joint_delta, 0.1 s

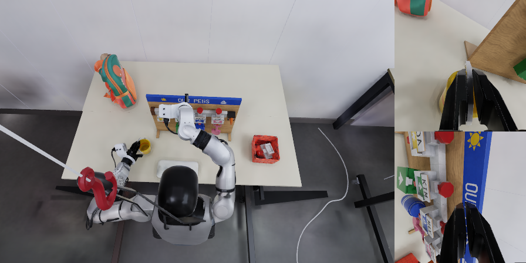R joints -137 -25 80 32 21 57 62, 387 34 328, 69 18 -71, 71 2 70, 0. L joints 8 73 -10 -11 -95 -12 -5, 318 258 91, 94 -23 -23, -10 -87 48, 6. Camera -107 -45 1069, 46 1 -89, 4 -100 1

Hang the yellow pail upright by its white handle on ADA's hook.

L501499505497497504501494
